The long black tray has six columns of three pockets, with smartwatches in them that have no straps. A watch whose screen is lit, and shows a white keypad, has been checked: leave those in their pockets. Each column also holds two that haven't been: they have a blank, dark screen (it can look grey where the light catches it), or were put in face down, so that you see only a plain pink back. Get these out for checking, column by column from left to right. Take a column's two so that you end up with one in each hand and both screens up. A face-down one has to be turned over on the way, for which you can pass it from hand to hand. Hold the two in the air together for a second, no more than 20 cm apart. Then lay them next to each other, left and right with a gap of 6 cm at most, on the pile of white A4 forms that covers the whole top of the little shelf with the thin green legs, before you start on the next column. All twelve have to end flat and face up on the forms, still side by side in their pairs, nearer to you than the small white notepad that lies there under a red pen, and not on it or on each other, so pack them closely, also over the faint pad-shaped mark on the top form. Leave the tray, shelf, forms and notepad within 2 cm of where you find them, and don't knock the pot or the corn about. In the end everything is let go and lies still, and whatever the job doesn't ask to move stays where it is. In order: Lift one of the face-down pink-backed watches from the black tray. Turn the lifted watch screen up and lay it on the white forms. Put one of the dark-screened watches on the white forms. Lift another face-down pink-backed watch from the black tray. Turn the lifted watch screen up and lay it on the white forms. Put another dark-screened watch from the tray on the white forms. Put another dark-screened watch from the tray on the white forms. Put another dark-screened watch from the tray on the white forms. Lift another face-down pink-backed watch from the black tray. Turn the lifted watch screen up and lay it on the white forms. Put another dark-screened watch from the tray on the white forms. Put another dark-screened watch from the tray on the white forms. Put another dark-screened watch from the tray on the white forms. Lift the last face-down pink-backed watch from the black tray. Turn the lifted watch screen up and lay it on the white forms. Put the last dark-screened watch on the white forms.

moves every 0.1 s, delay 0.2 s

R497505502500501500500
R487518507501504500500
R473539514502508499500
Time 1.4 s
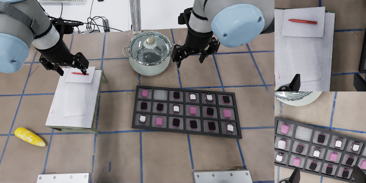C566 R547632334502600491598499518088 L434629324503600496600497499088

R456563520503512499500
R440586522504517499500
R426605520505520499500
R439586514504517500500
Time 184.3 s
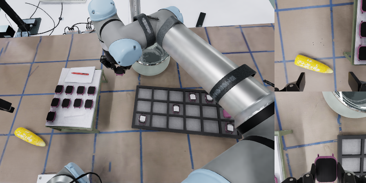C566 R472653340500600500599500490038 L364641292500600500600500495075

R412514448
R397518430
R392520417500498500490
R413517431
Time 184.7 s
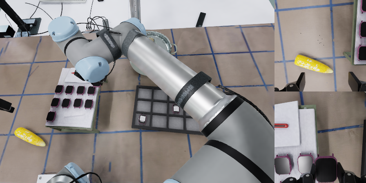C566 R446657327500600500600500491038 L364641292500600500600500495075

R413518423
R422518425500498499490
R431517429
R446514442
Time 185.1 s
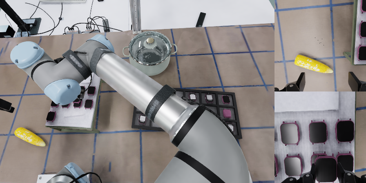C566 R423661310500600500600500492038 L364641292500600500600500495075

R464510460
R479506476
R489504487
R495502493
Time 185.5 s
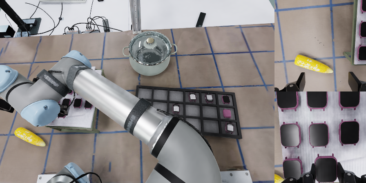C566 R410664295500600500600500493038 L364641292500600500600500495075

R498502497
hold
R501500502
R502500502
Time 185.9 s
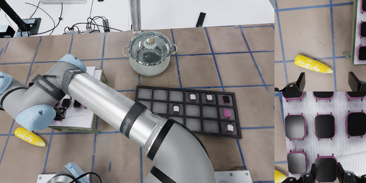C566 R407665292500600500600500494038 L364641292500600500600500495075

R502499503
R502499502
R502499502
hold
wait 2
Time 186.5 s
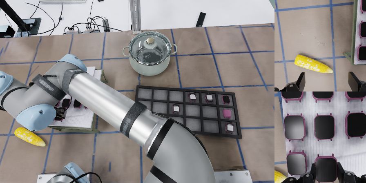C566 R408665293501600500600499494038 L364641292500600500600500495075

hold
hold
hold
hold
